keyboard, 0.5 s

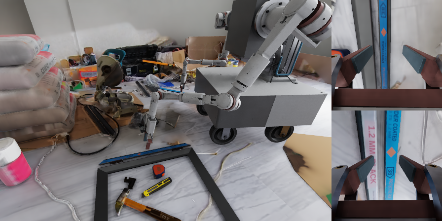R 186 681 1685, -3 98 22, 40 -19 90, 56. L -116 659 759, -20 98 -5, -29 -1 96, 65. Camera 733, 0 49 87, 100 0 0

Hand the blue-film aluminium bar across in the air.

R> d13 r3 w17 k7 e1 j7 z2
